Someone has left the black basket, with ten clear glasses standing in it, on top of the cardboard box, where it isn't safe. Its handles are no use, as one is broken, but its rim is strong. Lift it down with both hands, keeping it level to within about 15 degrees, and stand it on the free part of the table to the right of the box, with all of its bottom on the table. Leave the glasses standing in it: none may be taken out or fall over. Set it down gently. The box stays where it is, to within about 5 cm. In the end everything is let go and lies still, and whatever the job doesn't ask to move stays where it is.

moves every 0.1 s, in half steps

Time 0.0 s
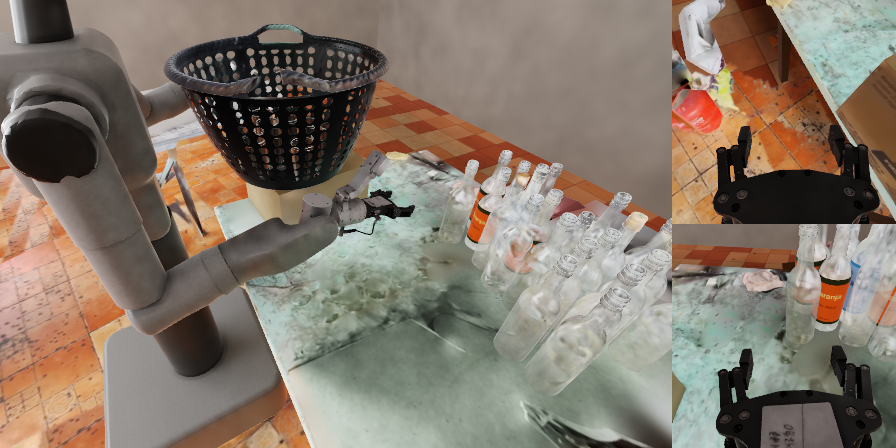C540 R543617415577525558560499420070e424615336 L465622553580559507510499400070e355593494

R496494499494496492500 L493478508502508501500
R495488496490492486500 L489454515506516502500
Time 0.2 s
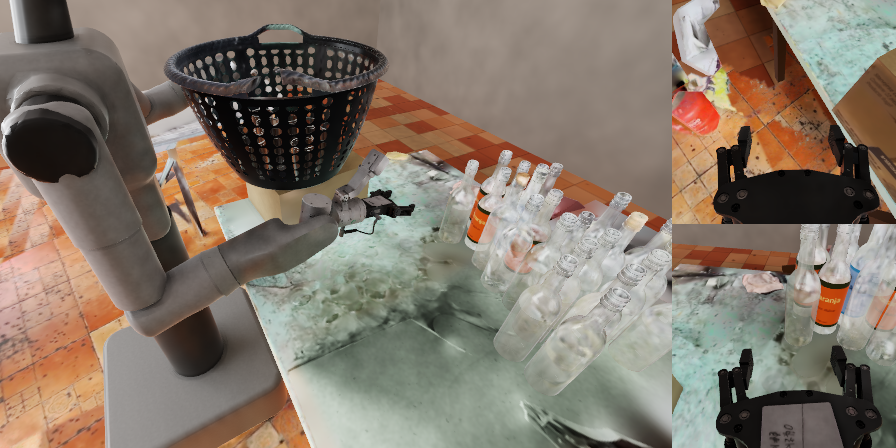C540 R542616415577524559562494421070e425615335 L464620553580560503505499400070e355591496

R491486495485488482500 L485434529512520502500
R490482493484486478500 L483432526514522502500
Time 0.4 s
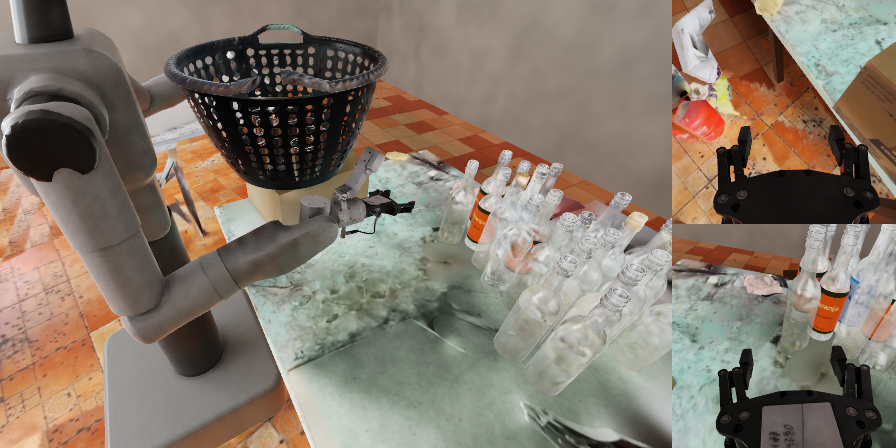C540 R542614414576521561564486425070e426614331 L462613555580560499497503400070e355586500

R491486495486488483500 L484446524512518502500
R492486493485486482500 L484444522514518502500
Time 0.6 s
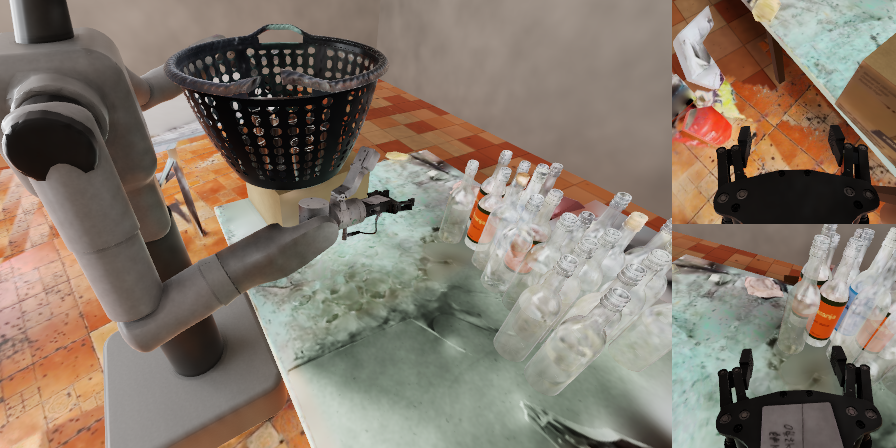C540 R541613414575520564567478429070e427613327 L461608557579561496489508401070e355582503

R489476494483484476500 L481438519516522503500
R494484494486490483500 L486450517513514500500
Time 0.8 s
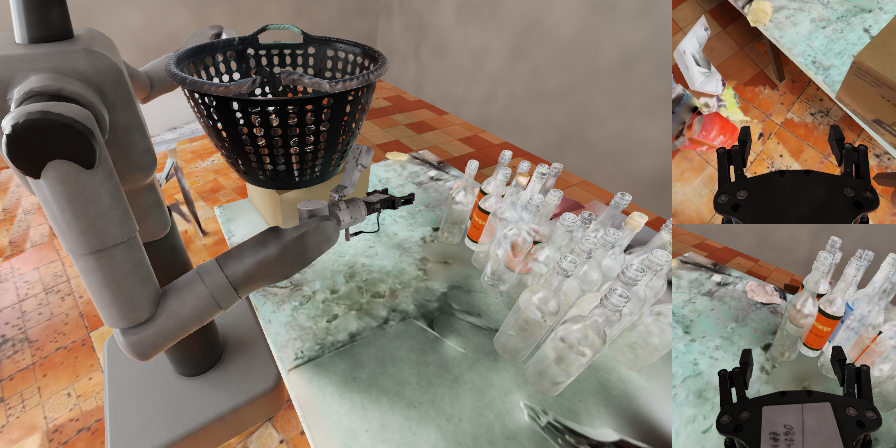C540 R540610413573517566568470433070e428612324 L459603558579561493483512402070e355578505

R492484498486488483500 L486454517515514500500e487452521
R491474495483482476500 L482446511520524502500e488442525
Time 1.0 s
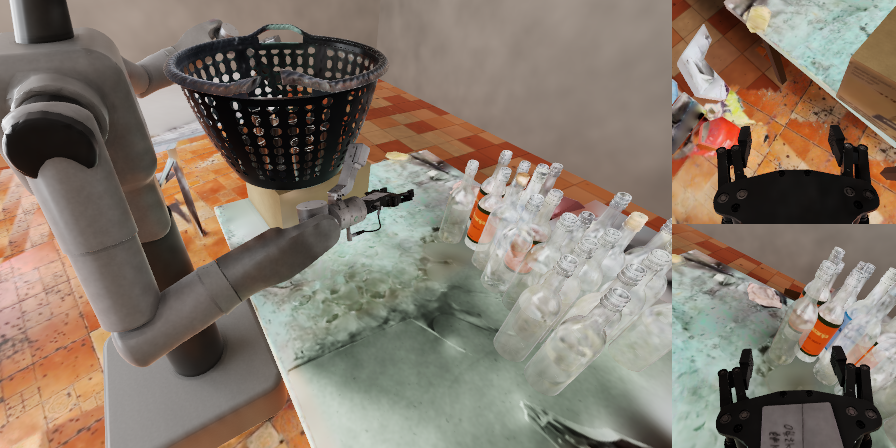C540 R539608413571516569569460439070e430610320 L458597559578562491475518405070e354573508

R490468491479480474500 L475434519527524502500
R492468491479482474500 L478438516525522502500
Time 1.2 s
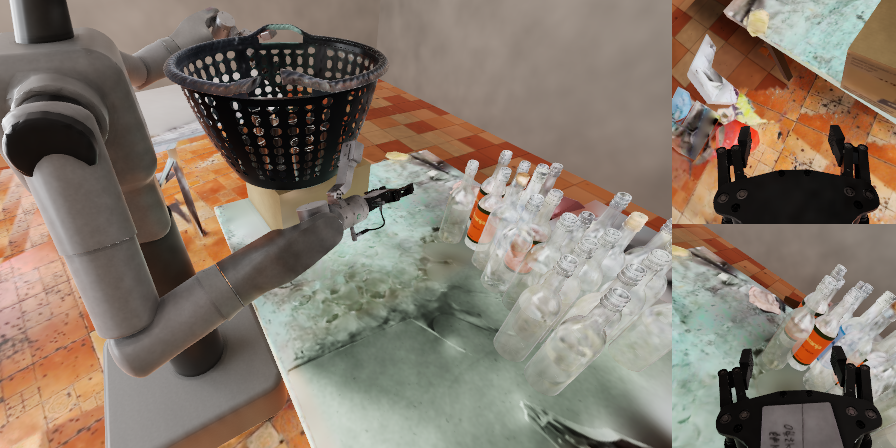C540 R539606412568515572569452445070e432608316 L456592560577563490468525408070e353569509

R492462493479482472500 L480442510525522500500
R494462494479480472500 L480442510525522500500e488454513
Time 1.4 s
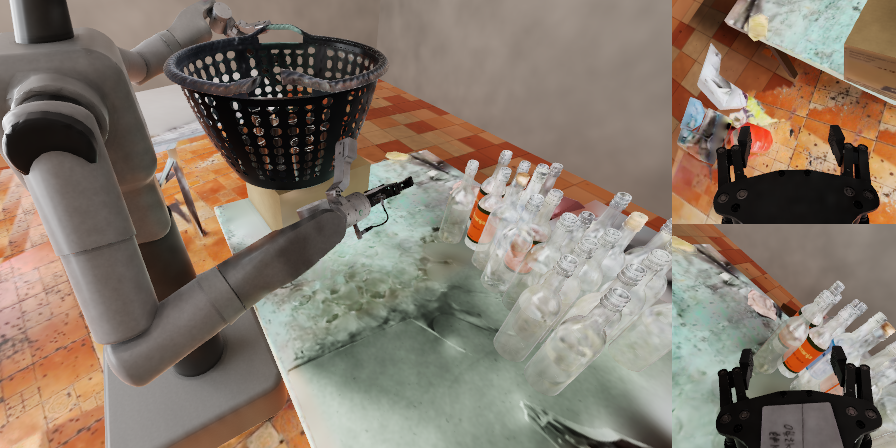C540 R537601411563514576566440456070e435605311 L454585561576564489459535416070e353565511

R494458494479480472500 L479446506525522500500e484452512
R496456492479480472500 L477448507527520500500
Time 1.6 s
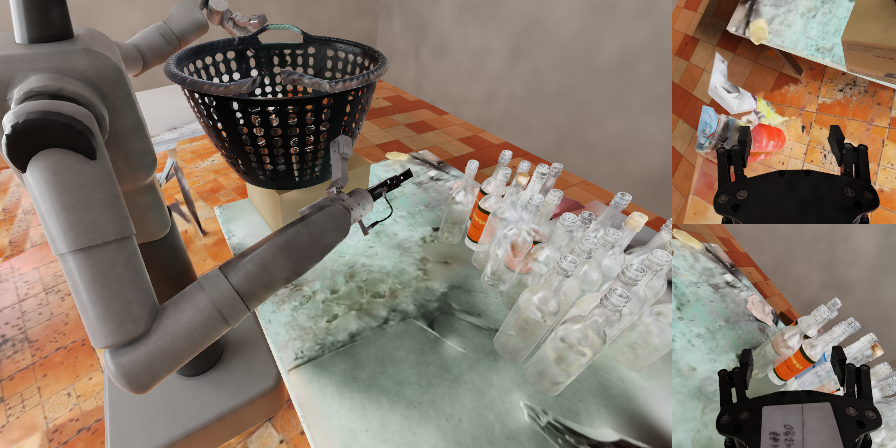C540 R536597411558514580563430466070e438602307 L451580562575565489452542423070e352560512

R496452492480480471500 L480450502527520500500
R499452491479482472500 L481450500527522500500
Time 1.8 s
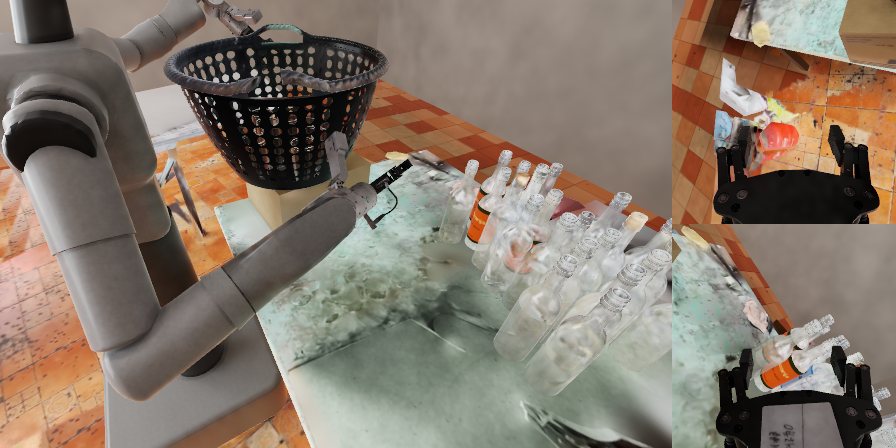C540 R535593410553514583558422476070e441598304 L450575561574566489446550432070e350556512

R498452493481482473500 L480452498527522500500
R497446495482480471500 L477454499527518500500
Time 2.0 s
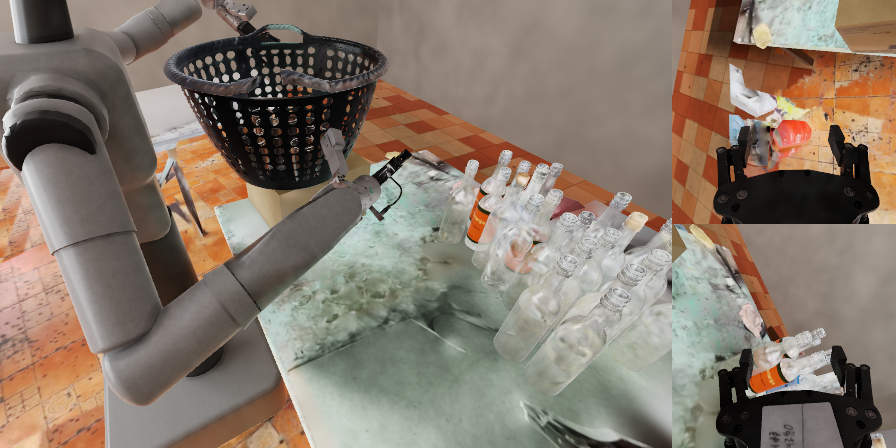C540 R534588410548515586551415486070e444594302 L447570561574567490441556441070e348552513

R500448494479480472500 L481456494527520500500
R502448492479482474500 L482458492529520501500
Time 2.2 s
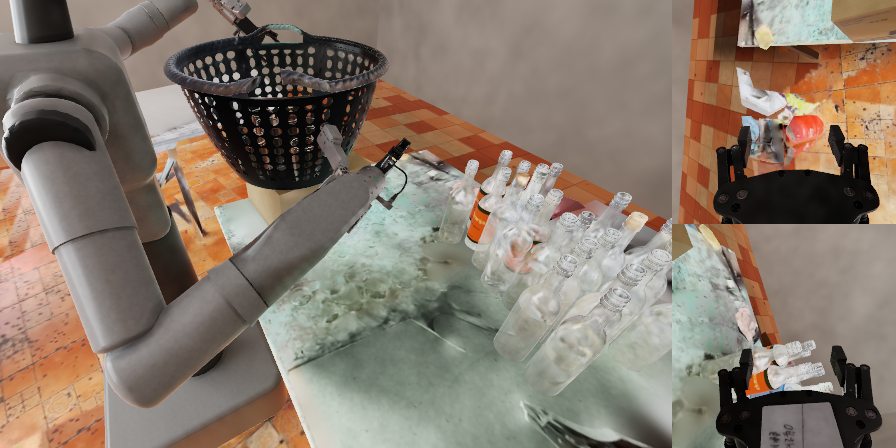C540 R534583410543517589544410496070e448590300 L446566560573568492437561452070e346549512

R500448494479482472500 L480460491530520499500
R497448497479482472500 L480460490528520498500
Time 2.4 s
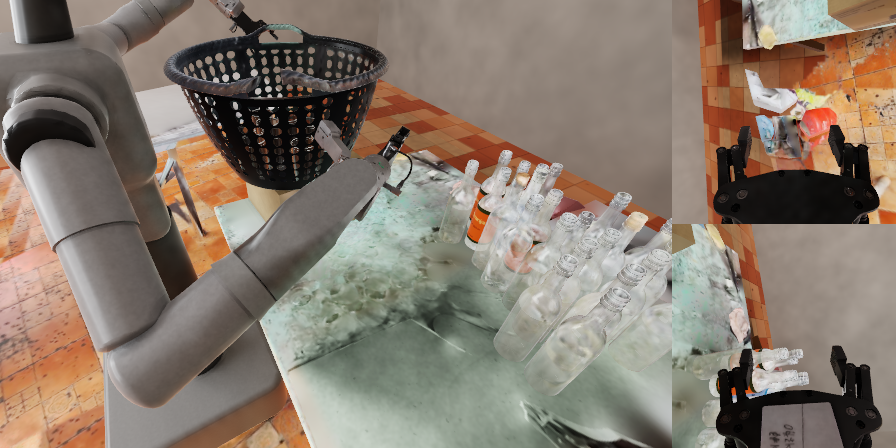C540 R533578410538520590535406506070e451586299 L444562559573568493434566464070e344547512

R497448497479482474500 L479464487527518500500
R499446497479480472500 L480462485529518501500
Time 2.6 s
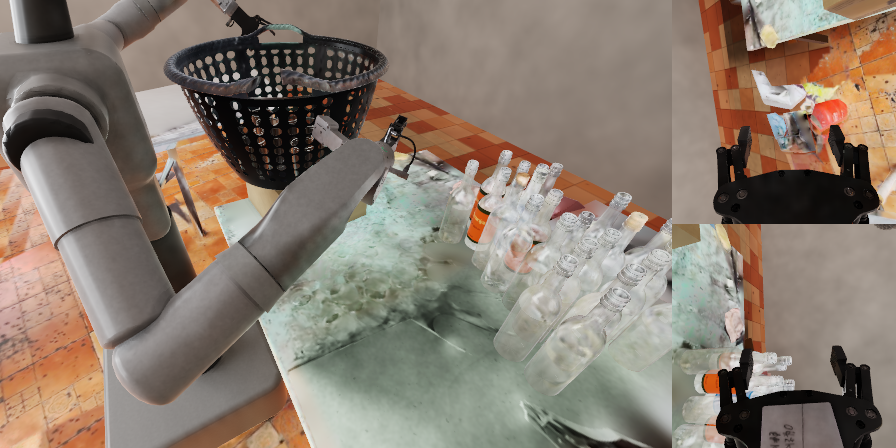C540 R532573409533523591525404515070e455582298 L442559558572569495432569475070e341545511

R498446499479482472500 L480464483530520499500
R496446499479484474500 L481466481530520499500
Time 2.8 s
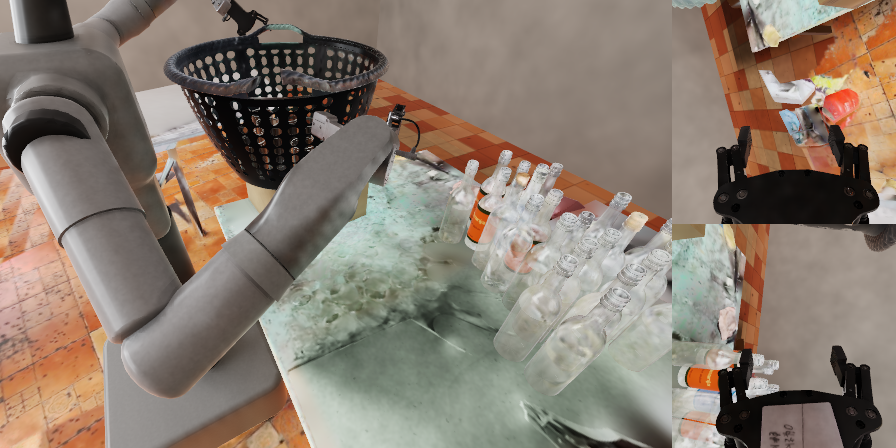C540 R531568409530528591515404524070e459579299 L440555556572570497431571488070e339544511

R494444500477482472500 L481468479528518498500
R493444502477482472500 L480468477528518498500
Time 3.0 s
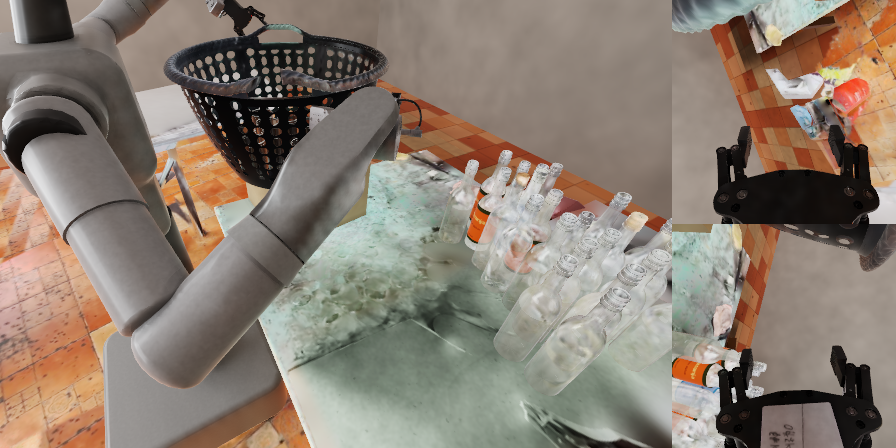C540 R530563410526533591503406533070e462575300 L438552554572569499431572500070e336544510

R492444504479484472500 L479470474530518499500
R490444505479484472500 L481470473530518499500
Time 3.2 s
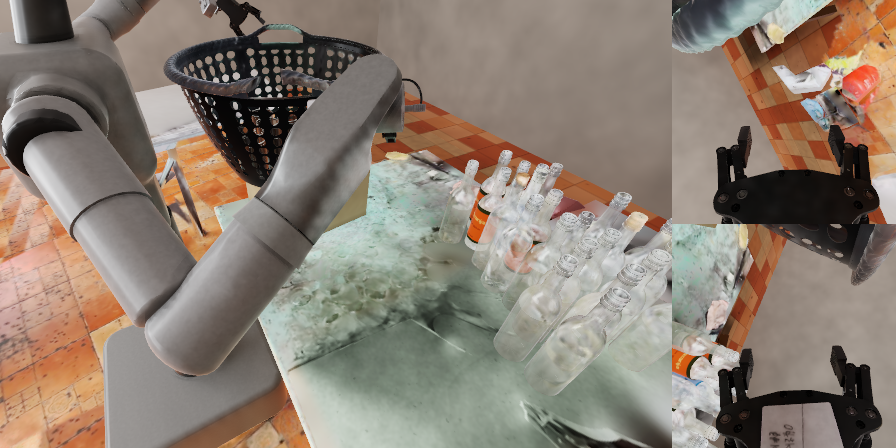C540 R529558410524538589492409541070e466572301 L436550551572569502431571513070e333543509

R487448506479484474500 L481472469530518499500
R484446510479484472500 L481474467530518499500
